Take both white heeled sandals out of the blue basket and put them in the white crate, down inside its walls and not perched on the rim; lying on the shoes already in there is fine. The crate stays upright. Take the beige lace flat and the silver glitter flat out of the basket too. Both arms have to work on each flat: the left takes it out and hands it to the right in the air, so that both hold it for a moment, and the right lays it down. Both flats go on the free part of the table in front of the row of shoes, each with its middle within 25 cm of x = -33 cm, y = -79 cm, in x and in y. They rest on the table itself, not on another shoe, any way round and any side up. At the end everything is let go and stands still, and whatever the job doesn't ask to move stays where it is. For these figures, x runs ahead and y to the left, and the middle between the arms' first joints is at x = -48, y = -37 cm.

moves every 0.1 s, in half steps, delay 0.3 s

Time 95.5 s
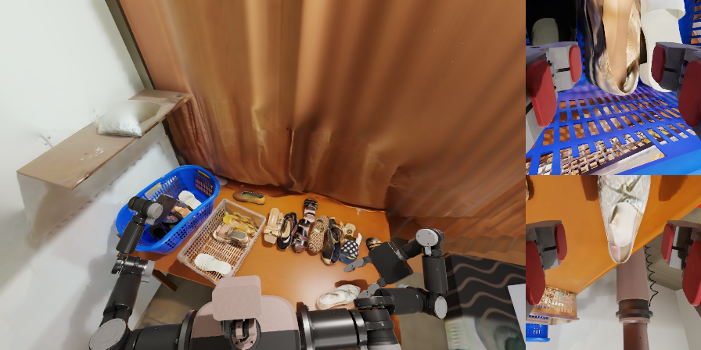C548 R599785329445582485527500404106e641726294 L365776429505589545559461571080e356713329

hold
hold
hold
hold
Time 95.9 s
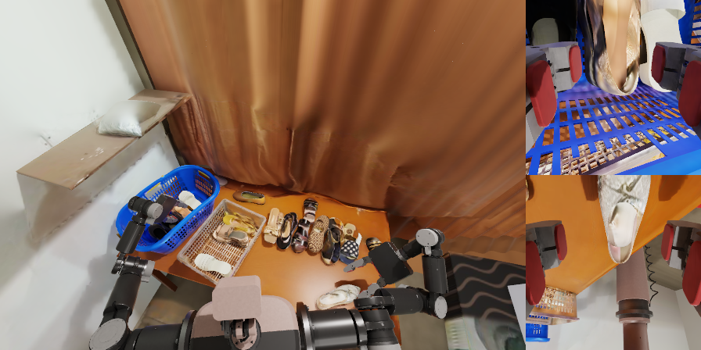C548 R599785329445582485527500404106e641726294 L365776429505589545559461571082e356713329

hold
hold
hold
hold
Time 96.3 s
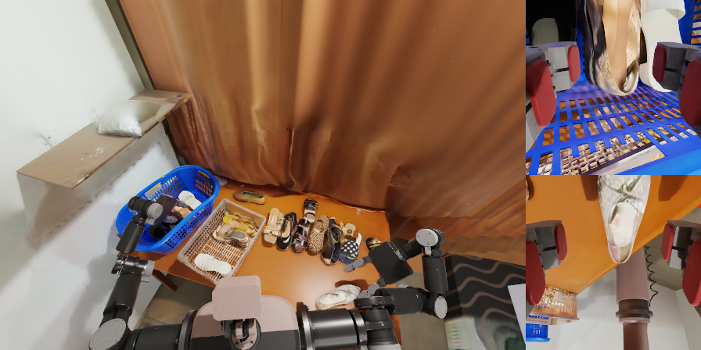C548 R599785329445582485527500404106e641726294 L365776429505589545559461571082e356713329

hold
hold
hold
hold
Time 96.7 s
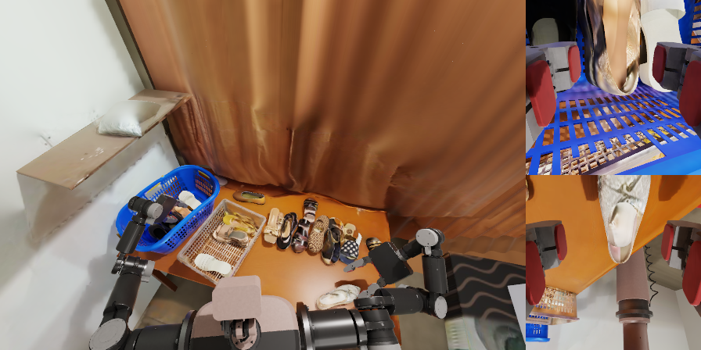C548 R599785329445582485527500404106e641726294 L365776429505589545559461571080e356713329

hold
hold
hold
hold
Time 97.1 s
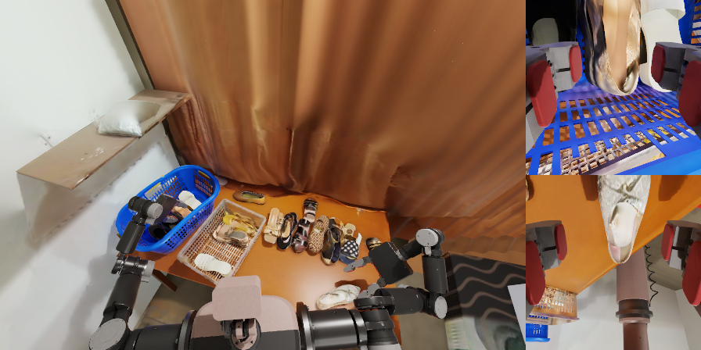C548 R599785329445582485527500404106e641726294 L365776429505589545559461571080e356713329

hold
hold
hold
hold
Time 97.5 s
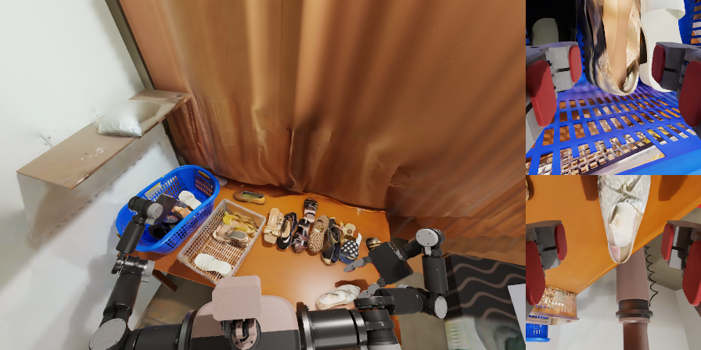C548 R599785329445582485527500404106e641726294 L365776429505589545559461571081e356713329

hold
hold
hold
hold
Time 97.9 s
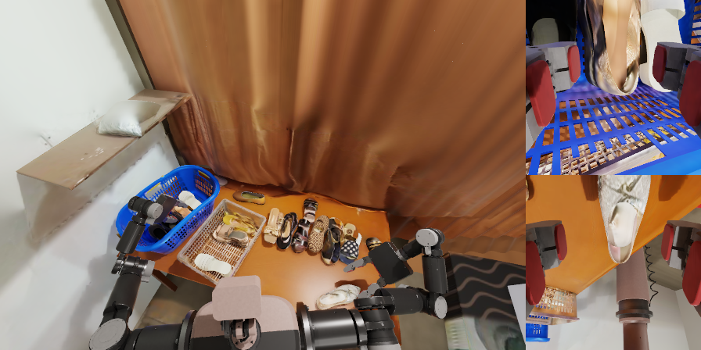C548 R599785329445582485527500404106e641726294 L365776429505589545559461571081e356713329

hold
hold
hold
hold
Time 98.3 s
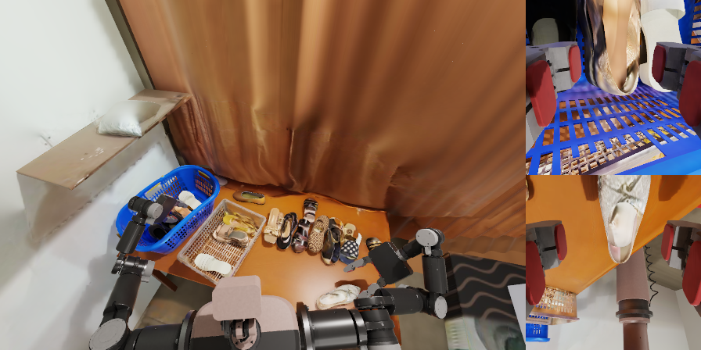C548 R599785329445582485527500404106e641726294 L365776429505589545559461571079e356713329

hold
hold
hold
hold
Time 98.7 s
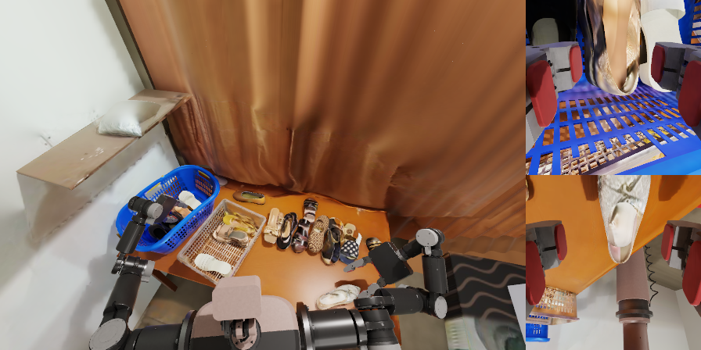C548 R599785329445582485527500404106e641726294 L365776429505589545559461571081e356713329

hold
hold
hold
hold
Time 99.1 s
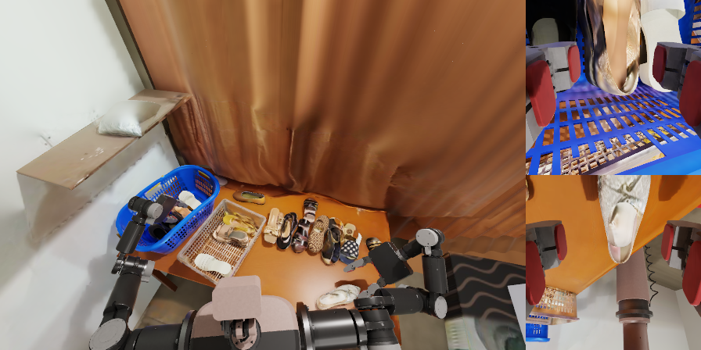C548 R599785329445582485527500404106e641726294 L365776429505589545559461571082e356713329

hold
hold
hold
hold
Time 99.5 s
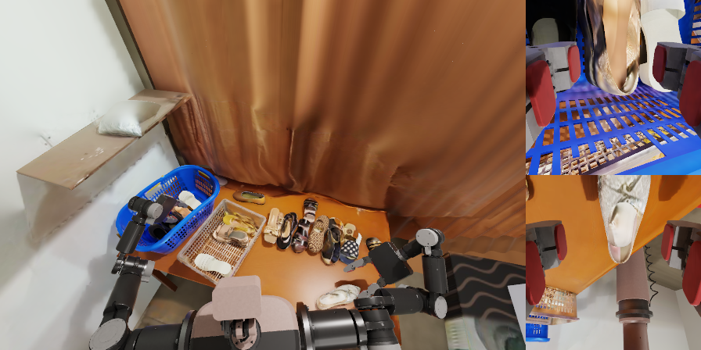C548 R599785329445582485527500404106e641726294 L365776429505589545559461571081e356713329

L500510506
L501520512
L501524514
L499518510500502502500
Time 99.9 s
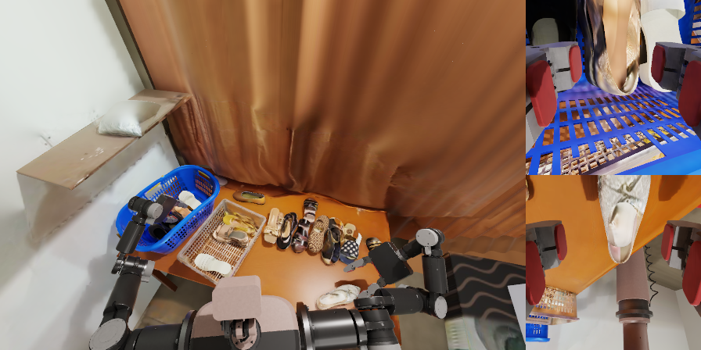C548 R599785329445582485527500404106e641726294 L365777429505589546559461570080e356713329

L500516508
L499518510
L499520510
L499518510
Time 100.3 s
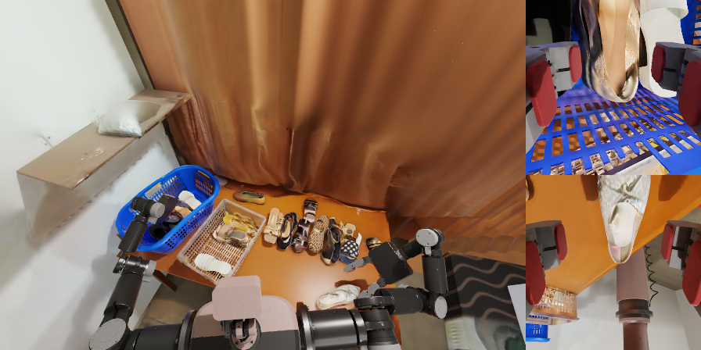C548 R599785329445582485527500404106e641726294 L366781432505589546560461570082e357713330

L501516508
L502514506
L500512506
L500510506
